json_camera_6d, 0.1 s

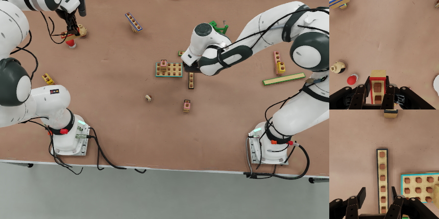R 165 -227 1211, 1 29 96, -100 -5 3, 56. L -427 -381 1045, 0 36 93, 20 92 -35, 32. Camera 1138, -1 -36 -93
{"right": {"position": [0.165, -0.227, 1.211], "rotation": [-0.060, 0.955, -0.291, -0.998, -0.053, 0.030], "gripper": 0.056}, "left": {"position": [-0.427, -0.381, 1.045], "rotation": [0.979, -0.191, 0.069, 0.203, 0.915, -0.349], "gripper": 0.032}}

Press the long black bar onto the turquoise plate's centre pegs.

{"right": {"position": [0.158, -0.230, 1.219], "rotation": [-0.057, 0.955, -0.290, -0.998, -0.052, 0.025], "gripper": 0.056}, "left": {"position": [-0.427, -0.381, 1.045], "rotation": [0.979, -0.191, 0.068, 0.203, 0.915, -0.348], "gripper": 0.000}}
